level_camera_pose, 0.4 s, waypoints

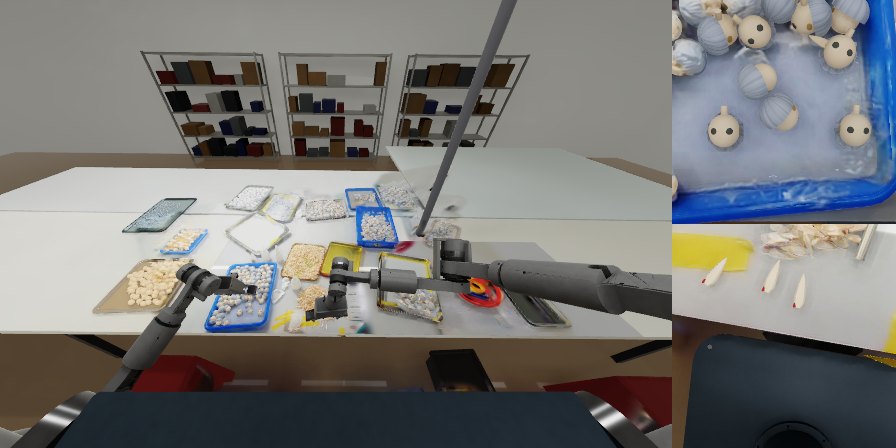R -36 738 334, -13 96 23, 98 10 16, 81. L -370 696 412, 0 93 38, 100 0 0, 81. Base. Head 0 39. Camera 832, 0 63 78, 100 -1 0
R491684334487596523598510516081 L408674353500593538600500500081 B500500500 E500500

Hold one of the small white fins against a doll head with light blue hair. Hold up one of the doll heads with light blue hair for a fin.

B507499500
